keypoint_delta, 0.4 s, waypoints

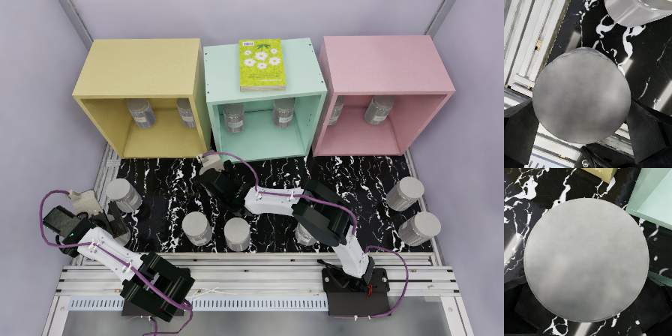R -139 908 459, -41 54 74, 87 -2 50, 81. L -453 887 271, -24 82 52, 91 0 42, 86. Camera 974, -1 87 49, 100 1 0

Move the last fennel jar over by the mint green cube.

R498506501526496516472498485 L495515510502500502494499496
